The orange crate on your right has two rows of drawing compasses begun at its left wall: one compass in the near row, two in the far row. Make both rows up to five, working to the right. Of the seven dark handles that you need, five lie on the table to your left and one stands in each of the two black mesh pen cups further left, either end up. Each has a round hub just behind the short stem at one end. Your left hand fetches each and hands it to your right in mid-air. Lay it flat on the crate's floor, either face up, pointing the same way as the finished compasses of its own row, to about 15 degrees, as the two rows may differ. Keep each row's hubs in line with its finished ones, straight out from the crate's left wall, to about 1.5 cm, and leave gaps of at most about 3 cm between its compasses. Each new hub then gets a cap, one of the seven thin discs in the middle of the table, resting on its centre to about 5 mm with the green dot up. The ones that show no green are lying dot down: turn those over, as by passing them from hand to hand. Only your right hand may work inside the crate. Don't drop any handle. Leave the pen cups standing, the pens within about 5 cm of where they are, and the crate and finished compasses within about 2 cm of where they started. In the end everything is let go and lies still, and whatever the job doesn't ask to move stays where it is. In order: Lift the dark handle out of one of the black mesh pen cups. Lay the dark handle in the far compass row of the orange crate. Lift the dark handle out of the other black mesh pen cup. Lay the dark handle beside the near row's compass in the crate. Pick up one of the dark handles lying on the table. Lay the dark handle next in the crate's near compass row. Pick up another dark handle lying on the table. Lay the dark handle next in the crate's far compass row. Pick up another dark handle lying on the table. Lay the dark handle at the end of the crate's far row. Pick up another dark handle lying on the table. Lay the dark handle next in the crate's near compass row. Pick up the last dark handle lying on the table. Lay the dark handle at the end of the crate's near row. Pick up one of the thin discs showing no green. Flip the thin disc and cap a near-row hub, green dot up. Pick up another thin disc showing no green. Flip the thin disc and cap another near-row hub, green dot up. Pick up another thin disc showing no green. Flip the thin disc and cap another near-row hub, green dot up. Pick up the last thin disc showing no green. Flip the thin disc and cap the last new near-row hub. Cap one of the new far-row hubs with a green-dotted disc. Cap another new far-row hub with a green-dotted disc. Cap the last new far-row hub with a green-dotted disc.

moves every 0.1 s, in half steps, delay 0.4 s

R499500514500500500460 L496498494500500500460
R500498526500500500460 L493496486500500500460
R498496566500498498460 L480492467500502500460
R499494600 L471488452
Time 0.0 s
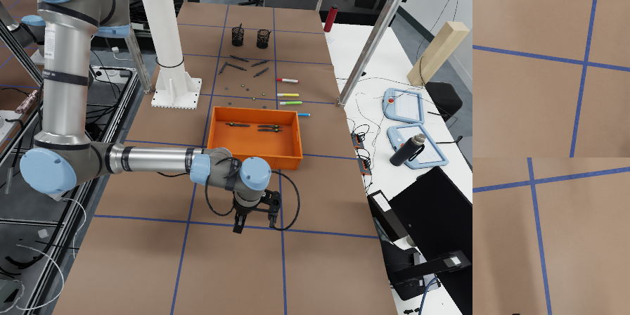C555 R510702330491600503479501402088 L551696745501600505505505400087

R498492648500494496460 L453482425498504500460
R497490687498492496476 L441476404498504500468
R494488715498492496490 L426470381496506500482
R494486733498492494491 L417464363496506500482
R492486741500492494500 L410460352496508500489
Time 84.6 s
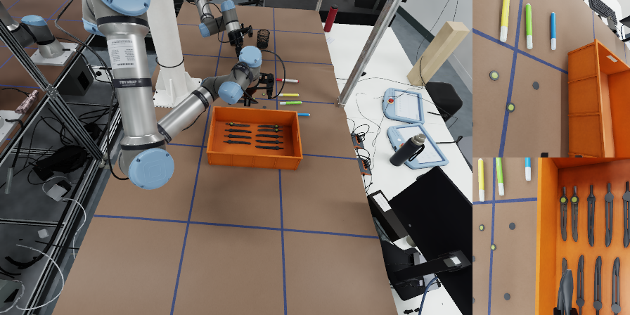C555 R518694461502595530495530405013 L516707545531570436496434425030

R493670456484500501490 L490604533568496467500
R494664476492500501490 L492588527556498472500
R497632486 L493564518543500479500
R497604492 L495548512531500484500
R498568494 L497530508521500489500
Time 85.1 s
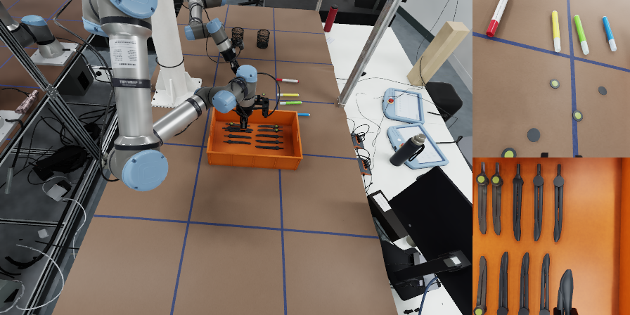C555 R515718441500600503496503400013 L515729552552582476494476403030

R500540498 L498518504514500493500
R500520500 L498510502508500497500
R500508500 L500506500
hold
hold
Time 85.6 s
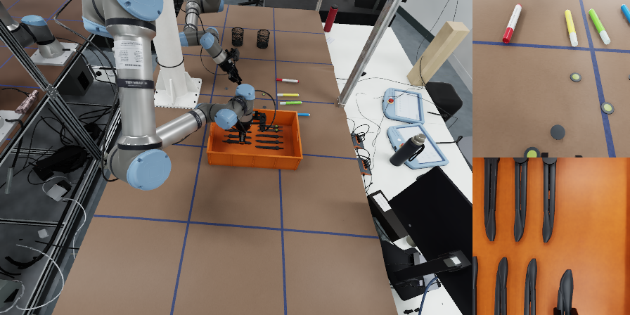C555 R515736438500600500496500400013 L514738555560579494493498400030

hold
hold
hold
hold
hold
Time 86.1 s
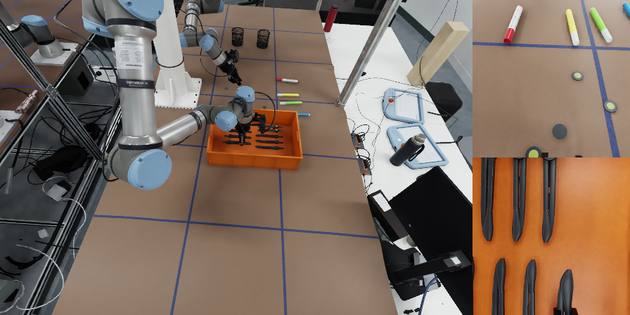C555 R515738438500600500496500400013 L514739555561579496493500400030

R500508500 L512500499
R502516502 L522504499
R504536502 L556510496
R504552504 L584516492
R504556506 L586532492
R502554504 L580546493
R502544504 L556548496
R502534504 L536544498
R502522504 L520534499
R502514504 L510528499
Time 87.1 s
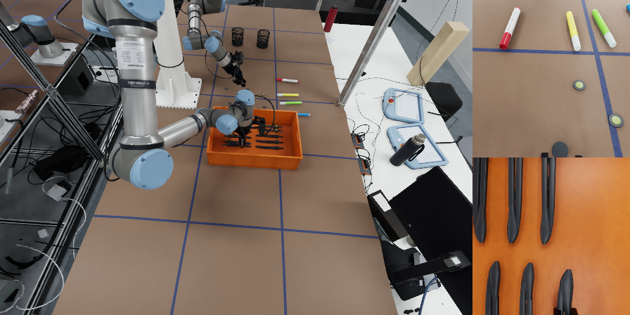C555 R515744438500600500496500400013 L522742554561579496493501400030

R502506502 L504518500
R500504502 L502510500
L502506500
hold
hold
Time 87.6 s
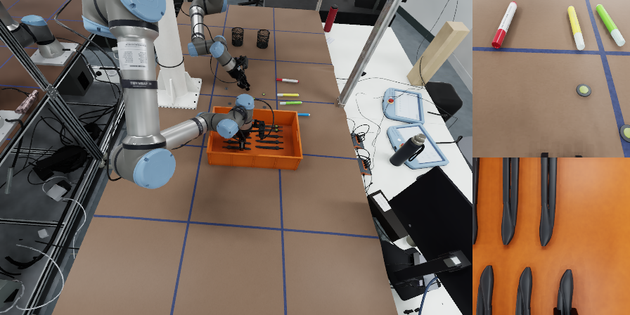C555 R515748438500600500496500400013 L527748554561579496493501400030

hold
hold
hold
L500500498
hold
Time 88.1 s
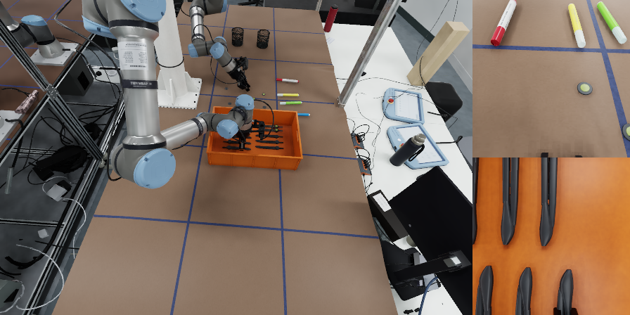C555 R515749438500600500496500400013 L527749554561579496493500400030

hold
hold
hold
L500502500
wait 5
L500502500
L500504500
hold
hold
L498504502
L498504502
L498504504
L498504504
L498504504
L498504504
L498502504
hold
hold
hold
L498502504
L498502504
L498502504
L498502504
L498502504
L498502504
L498500504500500500470
L498500504500500500470
L498500504500500500470
hold
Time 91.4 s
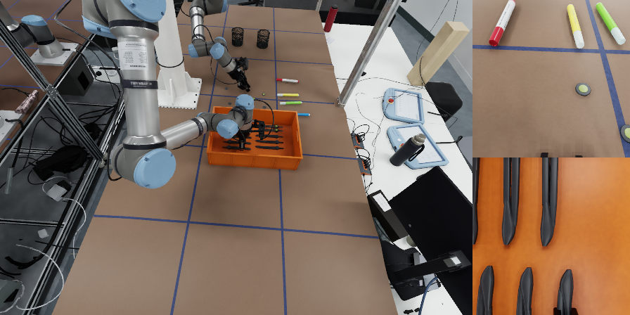C555 R515749438500600500496500400013 L528749553561579496493500400030

L498502502500500500480
L498502502500500500481
L498502502500500500481
hold
hold
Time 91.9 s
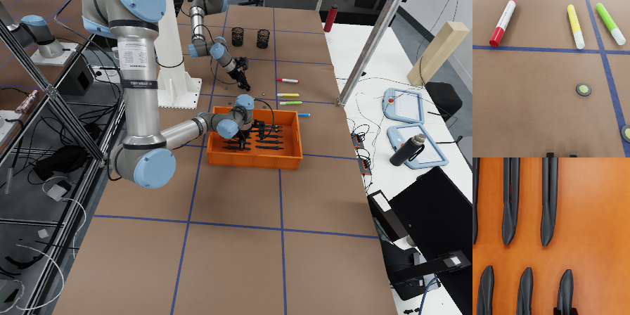C555 R515749438500600500496500400013 L528749553561579496493500400019

hold
R500498500500500500518 L498496502
R500498500500500500518 L498490502
R500486500500500500518 L498474502
R500472500500500500518 L498458500
R500434500500500500515 L498436496492500501490
R500400500 L500416496486500501490
R500352500 L499392490468500502490
R500314500 L497374484452500503490
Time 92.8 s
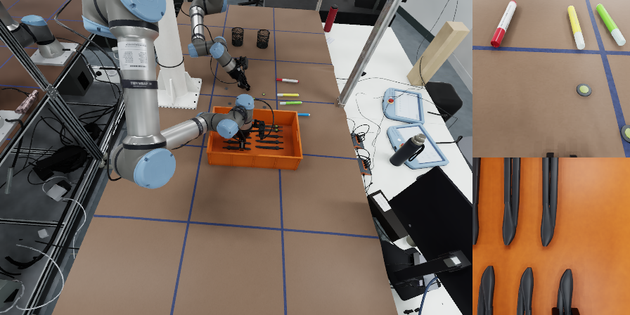C555 R515748439500600500496500400023 L527748554561579496493500400019

R501288520508492499500 L496358476432500505490
R501274540516482499500 L494348470418500506490
R504288586534462496500 L492340468410500506490
R507304630549444491500 L492336466404500506490
R509324666563430482500 L490332469402500507490
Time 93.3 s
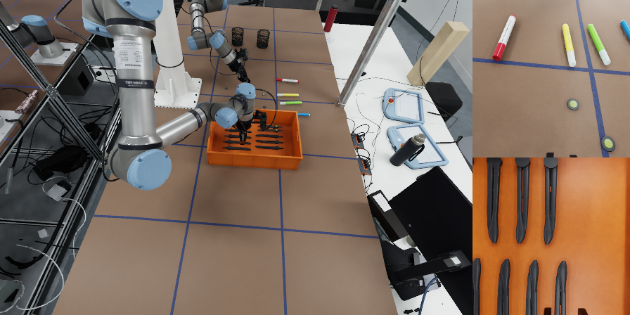C555 R515731439500600500496500400031 L527735552561578487493488401019

R511338690570420475500 L490332469400500507490
R512350702578414465500 L490330469400500507490
R510356708583412456500 L490330471398500507490
R510370704588412444500 L490330471398500507490
R507380698596412433500 L492332472398500507490
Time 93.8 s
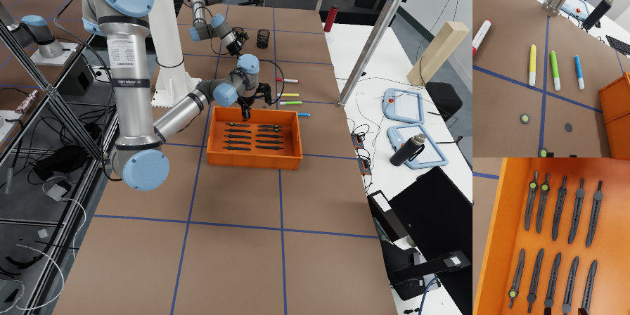C555 R516701453501598519517519403031 L525712547558566453495445417019

R506398682597420423500 L492338472402500507490
R501412668601426417500 L492342472404500506490
R500426654602436409500 L493364458418500504490
R500436646606444403500 L492388446432500505490
R499444634606456401500 L492424438454500503490
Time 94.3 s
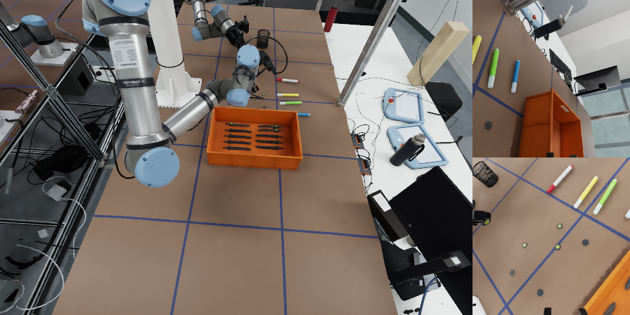C555 R519680483505579561563545436031 L524687542556535425497410456019

R498448626606466401500 L494452434470500502490
R497456600589476416500 L494474444484500501490
R495466576570486435500 L497488454492500501490
R495478548545494459500 L498494468
R496488528528498476500 L499498480
